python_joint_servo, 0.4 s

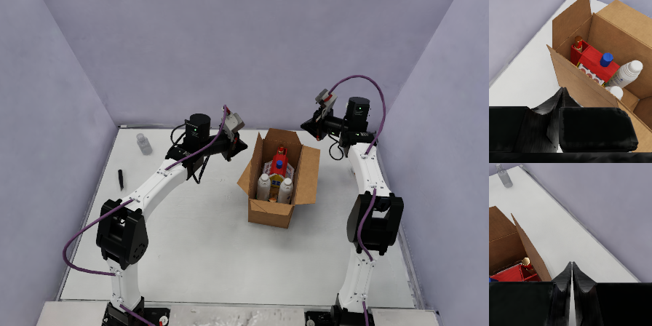R joints -3 124 113 -14 -54 -20, 580 -215 241, 59 77 -26, 79 -61 0, 0. L joints -25 115 100 -4 34 11, 493 -15 236, 48 -83 -29, -87 -50 0, 0. Camera -86 -35 980, 56 2 -83, 2 -100 -1
right.servo_j([-0.054, 2.169, 1.974, -0.249, -0.941, -0.356])
right.gripper.move(0.000)
left.servo_j([-0.439, 2.012, 1.744, -0.074, 0.595, 0.198])
left.gripper.move(0.000)

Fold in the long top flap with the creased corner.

left.servo_j([-0.511, 2.079, 1.837, -0.059, 0.524, 0.156])
